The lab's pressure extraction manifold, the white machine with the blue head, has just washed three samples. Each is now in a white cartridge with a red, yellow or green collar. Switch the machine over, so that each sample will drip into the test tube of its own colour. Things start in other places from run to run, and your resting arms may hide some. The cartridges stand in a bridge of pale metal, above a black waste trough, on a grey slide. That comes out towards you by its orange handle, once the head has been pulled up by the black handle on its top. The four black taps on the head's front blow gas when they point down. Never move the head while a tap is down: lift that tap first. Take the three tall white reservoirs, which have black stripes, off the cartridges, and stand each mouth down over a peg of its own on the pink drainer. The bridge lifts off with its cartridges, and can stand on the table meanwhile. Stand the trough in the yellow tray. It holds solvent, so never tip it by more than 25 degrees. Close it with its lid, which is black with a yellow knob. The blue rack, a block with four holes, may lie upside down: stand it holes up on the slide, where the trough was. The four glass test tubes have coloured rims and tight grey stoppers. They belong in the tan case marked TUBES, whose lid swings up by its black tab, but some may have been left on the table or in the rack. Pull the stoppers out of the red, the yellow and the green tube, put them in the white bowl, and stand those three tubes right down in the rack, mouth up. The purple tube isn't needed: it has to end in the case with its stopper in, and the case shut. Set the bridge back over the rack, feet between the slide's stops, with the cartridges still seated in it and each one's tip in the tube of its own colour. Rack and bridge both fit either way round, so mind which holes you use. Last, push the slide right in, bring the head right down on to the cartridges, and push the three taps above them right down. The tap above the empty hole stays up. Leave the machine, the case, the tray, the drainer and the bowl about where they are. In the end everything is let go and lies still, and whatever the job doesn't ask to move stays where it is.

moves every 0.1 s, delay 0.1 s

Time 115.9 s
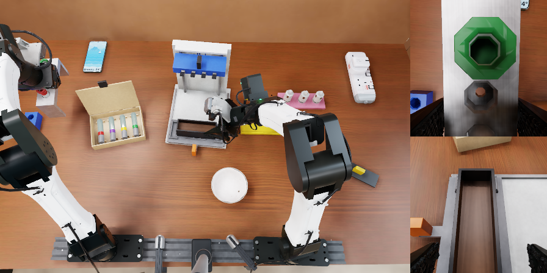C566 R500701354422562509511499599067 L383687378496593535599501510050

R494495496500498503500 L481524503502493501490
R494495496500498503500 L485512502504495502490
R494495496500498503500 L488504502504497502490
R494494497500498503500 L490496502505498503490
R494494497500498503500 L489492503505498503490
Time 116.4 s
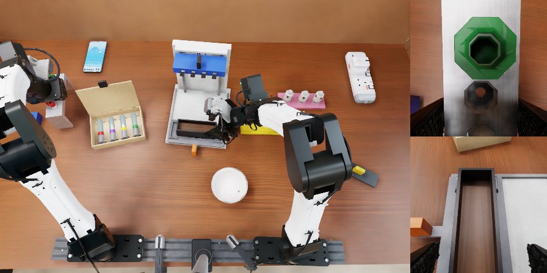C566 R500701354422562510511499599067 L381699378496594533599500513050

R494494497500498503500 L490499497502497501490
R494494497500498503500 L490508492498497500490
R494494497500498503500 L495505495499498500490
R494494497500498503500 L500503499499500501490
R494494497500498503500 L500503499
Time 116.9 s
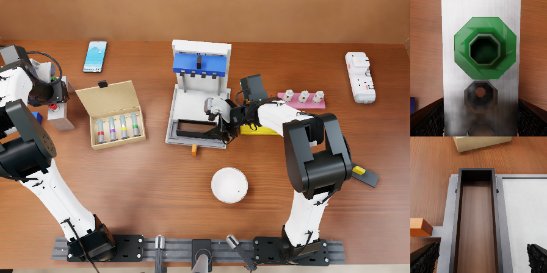C566 R499701354422562509511499599067 L381700378496594533599500513050

R496494498500498503500 L499503498
R497495498 L498503498
R497495499 L498503498
R498495499 L498503498
R498495499 L498503498
R498495499 L498503498
R498495499 L498502498
R498495499 L499502498
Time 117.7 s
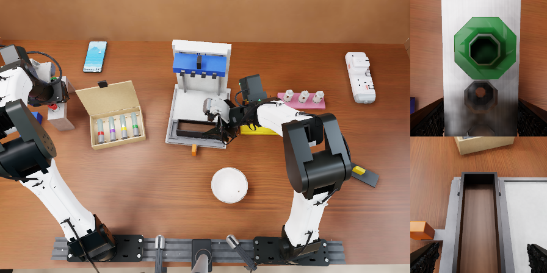C566 R499701353421561508510499599067 L381700378496594533599500513050

R498496500 L499503498
R499496500 L498502498
R499497500 L498503498
R499497501 L499502498
R499498501 L499502498
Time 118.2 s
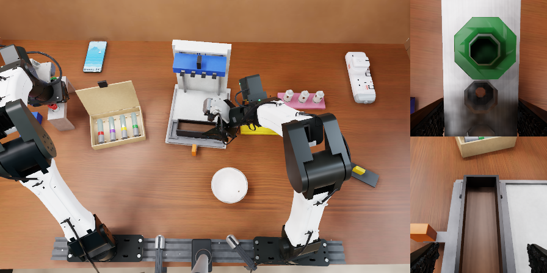C566 R498700353420560508509500600067 L381700378496594533599500513050

R500498501 L499502498
R500498501 L498503498
R500498501 L498502498
R499498501 L499503498
R500498501 L498502498
R500498501 L499503498
R500498501 L499502498
R500498501 L499502498
R500498501 L498502498
R500498501 L498502498
R500498501 L499503498
R500498501 L499503498500499500526
R500498501 L498503498500499500526
R500498501 L499502498499499500521
R500498501 L499500498
R500498501 L498499499
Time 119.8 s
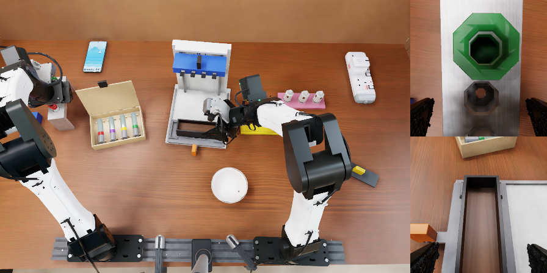C566 R498700353420560508509500600067 L381702378496594533599500514074

R500498501 L499499499
R496505500 L496471501504500502500
R492512500 L493442503508500504500
R490520498 L493433501508500505500
R490530494495500499500 L491426502510500506500
R493534493493501498500 L490423500512501505494
R494531494494502498500 L489424497512502502494
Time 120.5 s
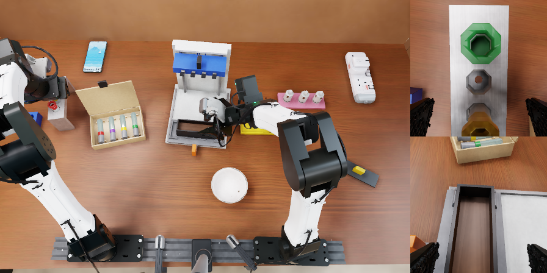C566 R494703355419558509508495600067 L381688376495594533599500514071

R497522495495502498500 L469437486519503500500
R500518494495502497500 L453447477528505499500
R502517495495502497500 L447468463532507501500
R502517495496501497500 L456488454532509502500
R502517495496501497500 L476506454528513504500
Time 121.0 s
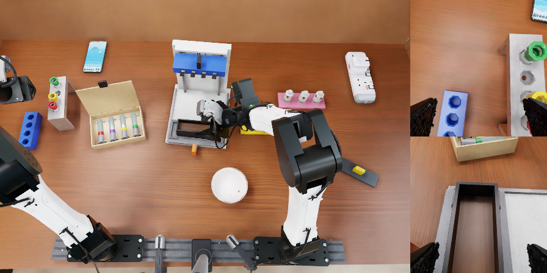C566 R493704355419557509508496600067 L358681364492577563599498515069

R502517495496501497500 L489514457526514506500
R502516495496501497500 L500525463521513505500
R502516495497501497500 L506535467517512503500
R502516495497501497500 L510530481513510502500
R502516495496501497500 L509528492510508501500
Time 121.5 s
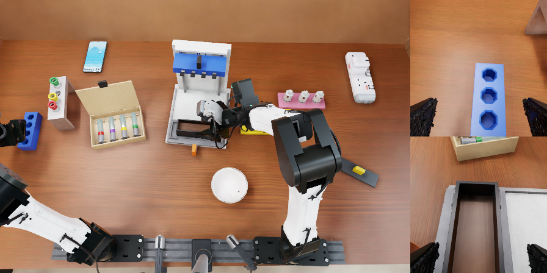C566 R493704355419557509508496600067 L354698350493561579600502507069

R502516495496501497500 L511524503505506499500
R502515495496501497500 L510519509502503498500
R502516495496501497500 L506507508
R502516495496501497500 L505500506
R502516495496501497500 L503498502
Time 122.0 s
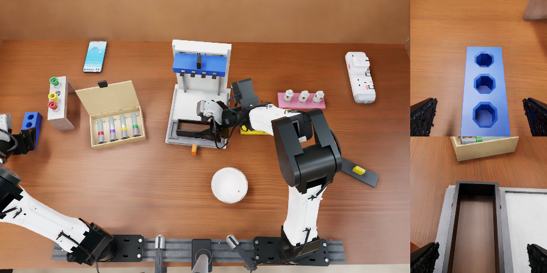C566 R493704355419557509508496600067 L356705352495559580600501505069

R502515495496501497500 L502497501
R502516495496501497500 L502497501
R502513496497501497500 L502498501
R502511496498501497500 L502498501
R502511496498501498500 L502497501
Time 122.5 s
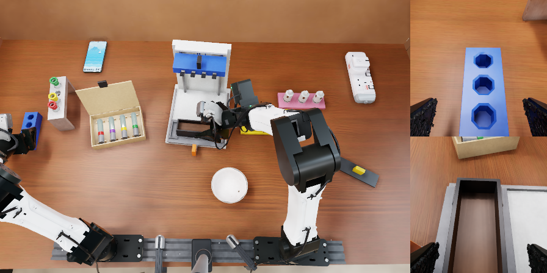C566 R493706354419558508508497600067 L356705352495559580600501505069

R502511496498501498500 L502498501
R502511496498501498500 L502498501
R502510497498501498500 L502498501
R502510497498501498500 L502498501
R502510497498501498500 L502497501
R502510497498501498500 L502498501
R502510497498501498500 L502498501
R502509498498501498500 L502498501
R501506499 L502498501
R500503500 L502498501
L502498501
L502497501
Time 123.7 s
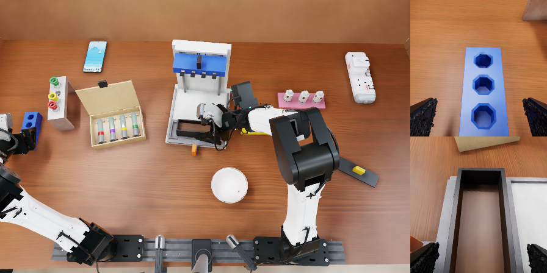C566 R493708354420560508509499600067 L356705352496559581600501505069

L502497501
L501498501
L501498501
L501498501
L501498501
L501498501
R500500500500500500460 L501498501
R500500499500500500460 L501498500
R500500499500500500460
R501500500500500500460
R501500500500500500460 L499498500
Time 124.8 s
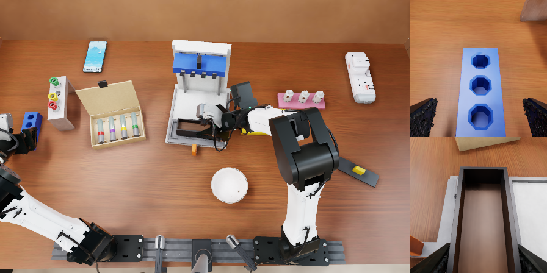C566 R493708353420559508509499600042 L356705352496559581600500504069

R501500500500500500460 L499498500
R499478505504500501490 L500505503
R497456510507500502490 L500511507
R503445513509500502490 L496513512501500501500
R508434518512501503490 L492515514500500501500
R526437519513500504490 L490512513
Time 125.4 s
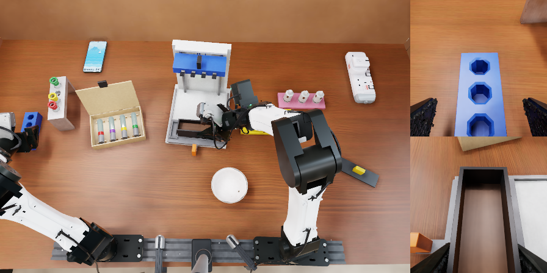C566 R494704352422562506510502600042 L357708355497558582600501503069

R544444520512499504490 L486506514501499503500
R563454519512499503490 L492506507500498502500
R569459517515498503490 L499511499498498499500
R569469519515497504490 L500510496497498499500
R569478523514497505490 L500510496497498499500
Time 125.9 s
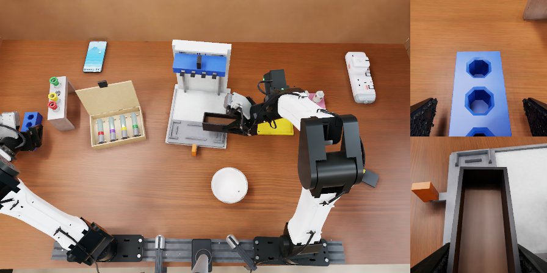C566 R521698353425566508516507598042 L357711357498557582600501502069

R566486533515497507490 L498508497498498500500
R564497537514497507490 L498507497
R556502534514498507490 L498507497498498500500
R550501532515498507490 L498507497497498500500
R534504525514498507490 L497507498498498500500
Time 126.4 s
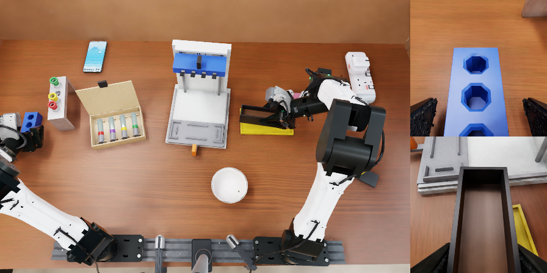C566 R548703363423563511518504598042 L357711357498557582600501502069

R522509520513498506490 L497506498
R508510509509498506490 L497507498498498500500
R501509504506499506490 L497507498497498500500
R500501504506500506490 L497507498497498500500
R500497503506501506490 L497506498
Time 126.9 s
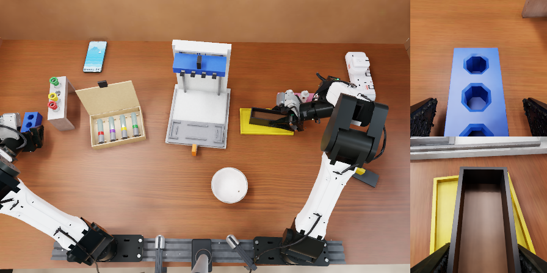C566 R553711365421560513516499599042 L357711357498557582600501502069

R498500501502500503490 L497506497498498500500
R495502499498500501490 L497507497498498500500
R496502499 L497507497497498500500
R498502499 L497507497497498500500
R498502499 L497506497498498500500
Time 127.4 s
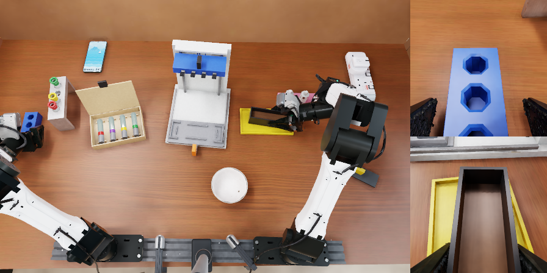C566 R553711365421559514517499599042 L357711357498557582600501502069

R498502499 L497506497498498500500
R498502499 L497507497497498500500
R498502499 L497507497497498500500
R498502499 L497506497498498500500
R498502499 L496506497498498500500
R498502499 L497507497497498500500
R498502499 L497506497497498500500
R498502499 L496506497498498500500
R498502499 L496506497498498500500
R498502499 L497506497498498500500
R498501499 L497506497498498500500
R498502499 L497507497497498500500
R498501499 L497506497497498500500
R498502499 L496506498
R498502499 L496506497498498500500
R498501499 L496506498
R498502499 L497506498498498500500
R498501499 L497506497498498500500
R498501499 L496506497498498500500
R498501499 L496506497497498500500
R498502499 L497506497497498500500
R499502499 L496506498
R499501499500499500527 L496506498
R499501499500499500527 L496506498
R499501499500500500523 L497506498
R502497501 L496506498
R505494502 L496505498
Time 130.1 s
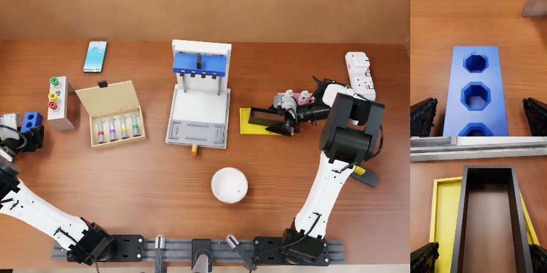C566 R551714364420559512515501599067 L357711357497557582600500503069

R505493503 L497504498
R515473508507501498500 L495503497498498501500
R525452514513501496500 L493502496498498502500
R527444514514501496500 L495503497
R528439515516501495500 L497504498499499500500
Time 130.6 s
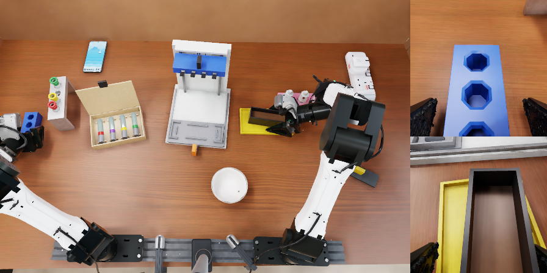C566 R553710364420559511515502599067 L357712357497558582600501503069

R535445505512503490484 L497504498
R543454496508504485484 L498503498
R562469485504508477492 L497503498
R577481477502510470500 L497503498
R584488467499511466500 L497503498
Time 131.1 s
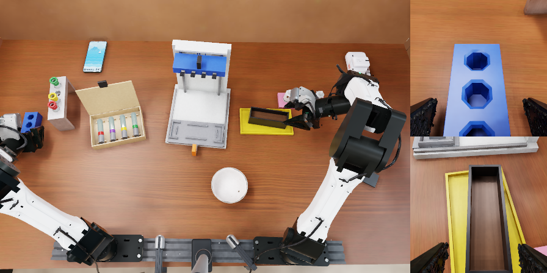C566 R568700360431571517522498598052 L357712357497558582600500503069

R586491461496512464500 L497503498
R585490456494512464500 L497503498
R584487453492513464500 L497502499
R581484448491513465500 L498501499
R578482444490514466500 L498500500
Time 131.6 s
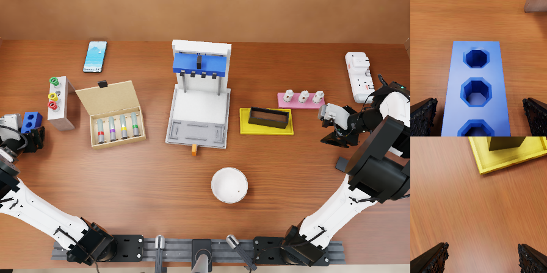C566 R599701340470594513537499593052 L357713356497558581600500503069

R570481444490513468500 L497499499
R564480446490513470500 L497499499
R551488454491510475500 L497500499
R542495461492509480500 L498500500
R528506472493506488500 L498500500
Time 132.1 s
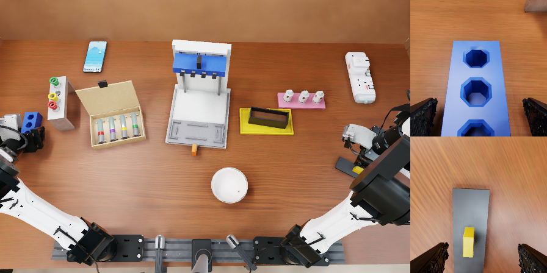C566 R616702324496600503547499588052 L357713356497558581600500503069

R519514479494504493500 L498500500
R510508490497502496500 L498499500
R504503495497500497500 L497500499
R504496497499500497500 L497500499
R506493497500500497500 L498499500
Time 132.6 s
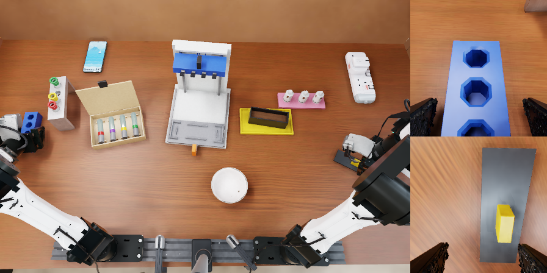C566 R618707320499600498548502587052 L357713356497558581600500503069

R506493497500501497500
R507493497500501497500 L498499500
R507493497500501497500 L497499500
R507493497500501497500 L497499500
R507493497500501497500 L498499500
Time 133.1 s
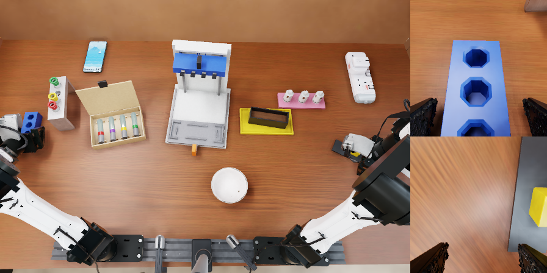C566 R618707320499600498549502587052 L357713356497558581600500503069

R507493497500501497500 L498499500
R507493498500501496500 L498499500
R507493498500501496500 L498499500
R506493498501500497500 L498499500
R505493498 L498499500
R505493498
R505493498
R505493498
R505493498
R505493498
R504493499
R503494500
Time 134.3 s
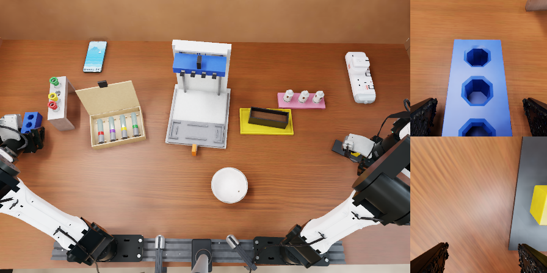C566 R619707320500600498548502587052 L357713356497559581600500504069

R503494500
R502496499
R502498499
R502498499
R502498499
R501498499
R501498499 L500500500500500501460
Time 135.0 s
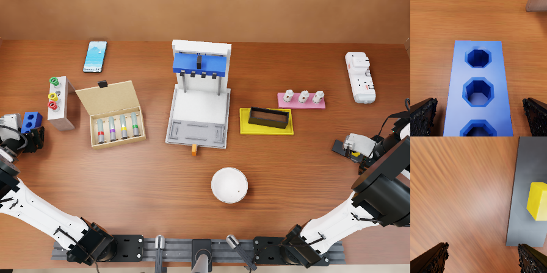C566 R619706320501600498548501588052 L357713356497558581600500504069

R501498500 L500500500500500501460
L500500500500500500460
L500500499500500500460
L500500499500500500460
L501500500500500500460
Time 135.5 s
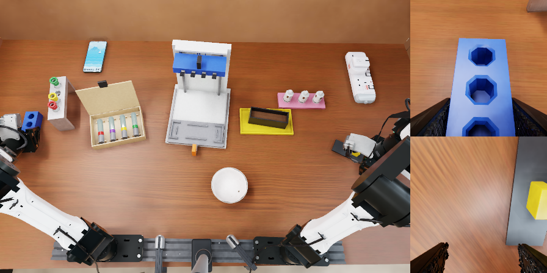C566 R619705320501600498548501588052 L356713356496558581600501504042

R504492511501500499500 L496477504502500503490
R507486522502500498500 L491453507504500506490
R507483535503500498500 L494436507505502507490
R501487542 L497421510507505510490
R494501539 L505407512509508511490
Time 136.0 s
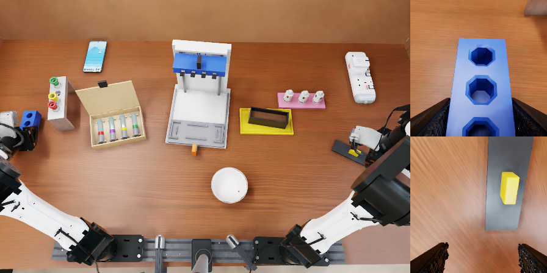C566 R623698329506600502547495588052 L356702356497561579600500504042

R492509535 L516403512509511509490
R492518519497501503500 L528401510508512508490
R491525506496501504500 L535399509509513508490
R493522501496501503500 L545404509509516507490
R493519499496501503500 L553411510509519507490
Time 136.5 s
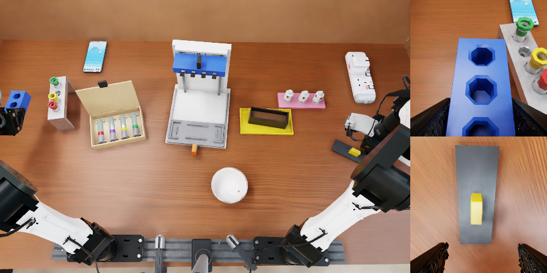C566 R621701335505600502547496588052 L366675356504561579600501494042

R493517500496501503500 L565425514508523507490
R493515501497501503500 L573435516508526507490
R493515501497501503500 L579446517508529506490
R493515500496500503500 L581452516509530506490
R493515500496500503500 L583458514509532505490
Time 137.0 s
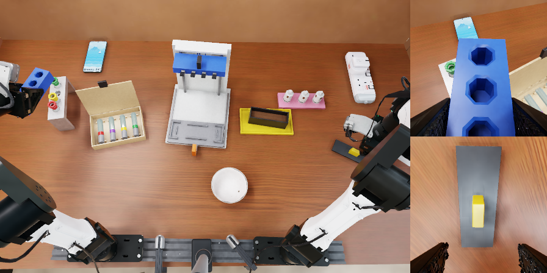C566 R621701334505600501547497588052 L394658360527562574593502463042

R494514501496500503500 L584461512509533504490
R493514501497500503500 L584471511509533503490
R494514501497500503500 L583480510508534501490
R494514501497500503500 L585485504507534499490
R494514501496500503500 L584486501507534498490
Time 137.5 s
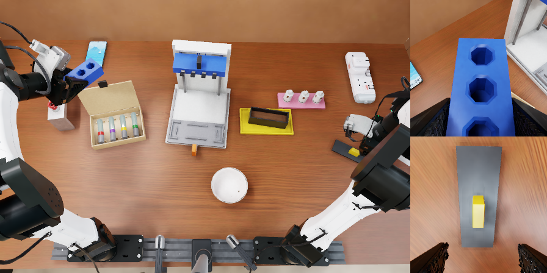C566 R621701334505600501547497588052 L427652362554563556569504428042

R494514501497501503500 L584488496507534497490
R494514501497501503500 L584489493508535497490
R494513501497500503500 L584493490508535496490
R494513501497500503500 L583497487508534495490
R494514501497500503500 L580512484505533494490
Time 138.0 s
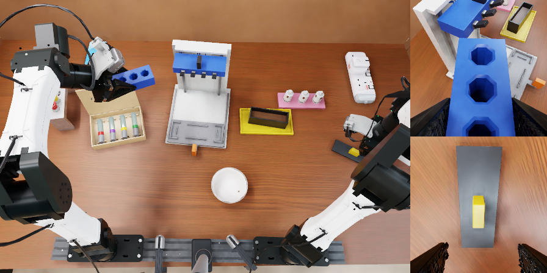C566 R621702334504600501547497588052 L460654357573562528531507405042

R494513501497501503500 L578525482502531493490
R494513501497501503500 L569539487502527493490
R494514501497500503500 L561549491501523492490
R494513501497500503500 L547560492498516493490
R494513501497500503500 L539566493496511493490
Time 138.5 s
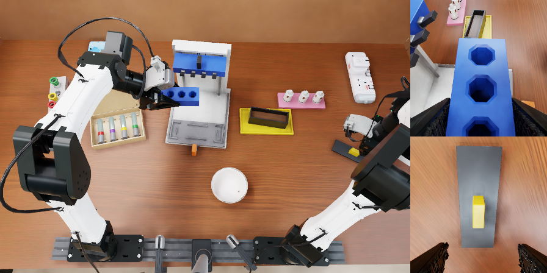C566 R621702334504600501547497588052 L488675354580560503496511401042

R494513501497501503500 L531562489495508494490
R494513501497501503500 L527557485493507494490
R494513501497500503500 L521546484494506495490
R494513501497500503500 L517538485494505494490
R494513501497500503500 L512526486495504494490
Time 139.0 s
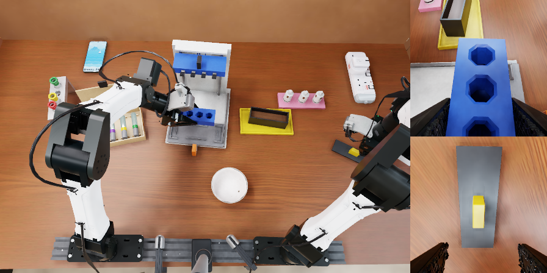C566 R621702334504600501547497588052 L495696353580559497489509401042

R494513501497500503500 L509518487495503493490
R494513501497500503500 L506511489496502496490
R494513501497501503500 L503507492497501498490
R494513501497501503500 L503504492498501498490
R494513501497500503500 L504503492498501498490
